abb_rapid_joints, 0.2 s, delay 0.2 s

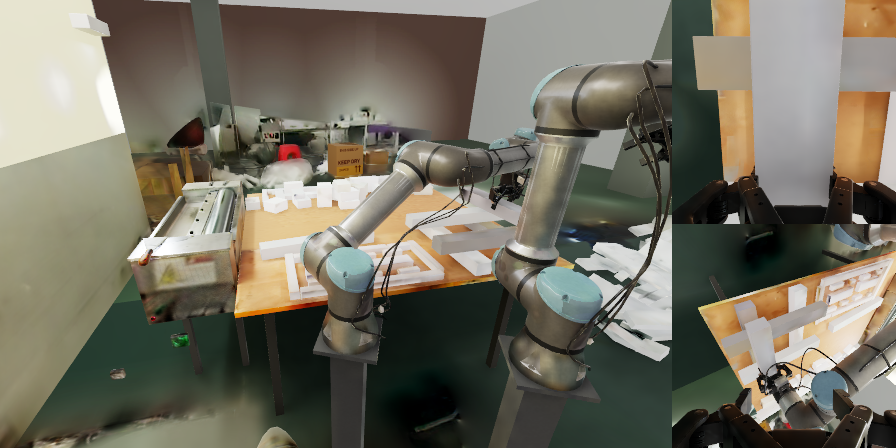R joints 16 -89 79 -44 -50 -98, 393 -494 432, 50 61 -61, -35 79 51, 88. L joints 43 -34 34 -92 -81 -74, 707 -279 152, 15 7 -99, -44 90 0, 65. Camera -648 123 597, 90 21 -39, 22 -98 -1
T_ROB_R: MoveAbsJ [16.0,-88.6,78.8,-44.0,-49.6,-98.3], vmax, fine, tool0;
T_ROB_R: g_MoveTo 87.5;
T_ROB_L: MoveAbsJ [42.6,-34.5,33.8,-92.1,-81.0,-73.6], vmax, fine, tool0;
T_ROB_L: g_MoveTo 64.6;

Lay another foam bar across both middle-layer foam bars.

T_ROB_R: g_MoveTo 87.6;
T_ROB_L: MoveAbsJ [42.5,-34.2,33.8,-92.3,-81.0,-73.3], vmax, fine, tool0;
T_ROB_L: g_MoveTo 24.8;
